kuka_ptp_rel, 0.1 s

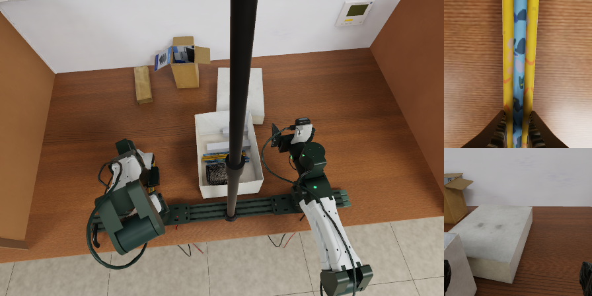R joints 6 0 0 -5 0 4, 240 -217 188, 99 12 -8, 12 -99 -5, 93. L joints 22 62 21 -44 3 21, 134 293 24, 11 -1 -99, 3 -100 1, 19. Camera -190 34 890, 46 -3 -89, -9 -100 -2

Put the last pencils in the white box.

L: PTP_REL {A1 -0.16, A2 0.07, A3 0.14, A4 -0.16, A5 -0.10, A6 -0.20}
L: GRIP(5.8)
